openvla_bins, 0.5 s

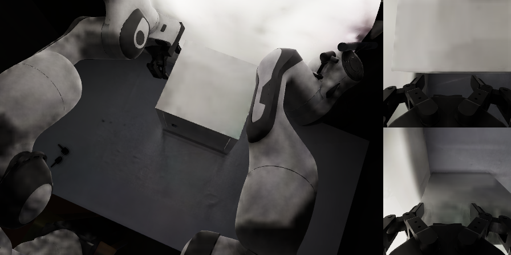R 208 -99 936, -36 9 93, -37 90 -23, 85. L -57 -194 959, 33 36 87, -38 90 -23, 85. Camera 1084, 0 -24 -97

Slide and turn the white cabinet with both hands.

128 128 128 128 128 128 255 129 128 128 128 128 128 255
